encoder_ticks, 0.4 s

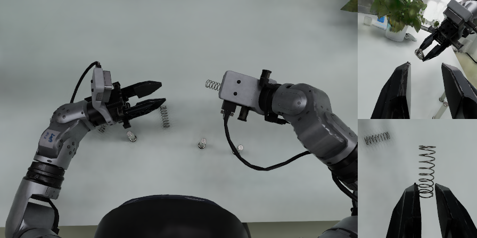R joints -42 -59 30 -25 24 46 39, 309 -88 126, 40 55 -73, 92 -26 31, 16. L joints -24 42 -17 5 -57 10 -56, 290 46 156, 28 -95 13, -91 -23 34, 32. Camera 99 7 718, 24 0 -97, 0 -100 0
1570,1379,2387,1768,2323,2568,2492,16,1777,2530,1852,2106,1404,2165,1414,32

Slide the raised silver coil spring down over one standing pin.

1572,1409,2380,1712,2325,2594,2438,0,1777,2530,1852,2106,1404,2165,1414,32
